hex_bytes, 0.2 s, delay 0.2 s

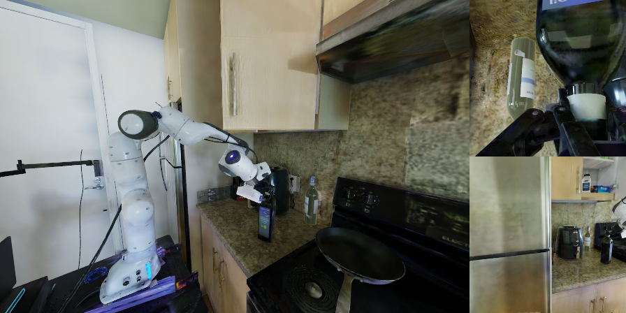R 183 305 768, 55 66 51, -67 0 74, 31. Camera 563, 0 14 99, 100 1 0

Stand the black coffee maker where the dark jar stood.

8457FE7B58077947F9FFF
